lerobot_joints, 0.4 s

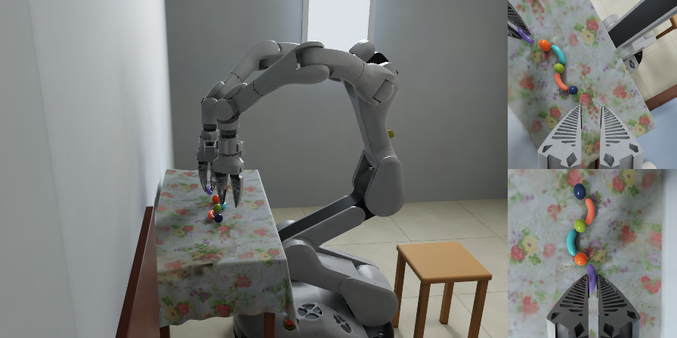R joints 37 -18 -133 -78 59 -34 44, 573 -96 45, 5 7 -100, 100 1 5, 19. L joints -52 36 140 -101 -32 14 -57, 500 183 105, 0 0 -100, -87 50 0, 46. Camera 573 1787 811, -9 -93 -34, -100 10 0
{"right_j1.pos": 37.1, "right_j2.pos": -18.3, "right_j3.pos": -133.4, "right_j4.pos": -78.0, "right_j5.pos": 58.9, "right_j6.pos": -34.5, "right_j7.pos": 44.1, "right_grip.pos": 16, "left_j1.pos": -52.1, "left_j2.pos": 36.0, "left_j3.pos": 140.2, "left_j4.pos": -101.5, "left_j5.pos": -32.3, "left_j6.pos": 14.4, "left_j7.pos": -56.8, "left_grip.pos": 39}

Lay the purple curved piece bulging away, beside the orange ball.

{"right_j1.pos": 35.3, "right_j2.pos": -17.4, "right_j3.pos": -133.8, "right_j4.pos": -76.4, "right_j5.pos": 57.7, "right_j6.pos": -32.7, "right_j7.pos": 44.4, "right_grip.pos": 14, "left_j1.pos": -52.1, "left_j2.pos": 36.0, "left_j3.pos": 140.2, "left_j4.pos": -101.5, "left_j5.pos": -32.3, "left_j6.pos": 14.4, "left_j7.pos": -56.8, "left_grip.pos": 40}
